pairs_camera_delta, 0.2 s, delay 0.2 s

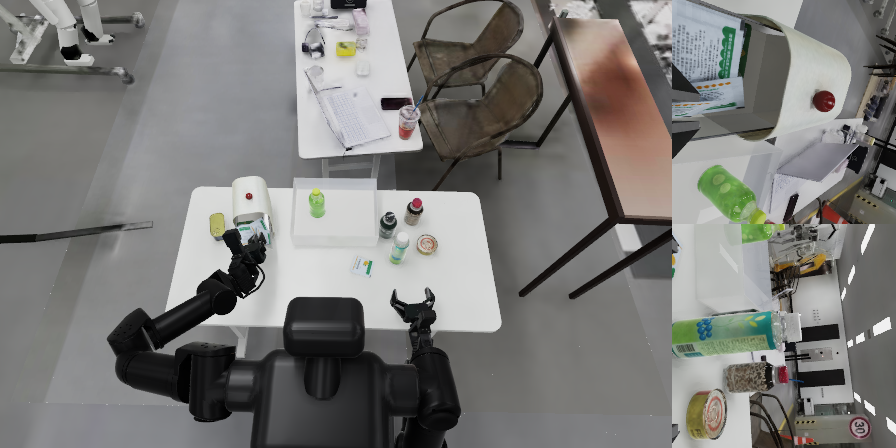R 253 212 1393, -10 -86 50, 99 -4 13, 107. L -266 47 1396, 9 -54 84, 94 -22 -25, 15. Camera 1422, 0 -48 -88

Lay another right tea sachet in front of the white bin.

L: position x=+2 y=-1 z=+1 rotation rx=+0.1 ry=+0.1 rz=+0.2 grip=-15
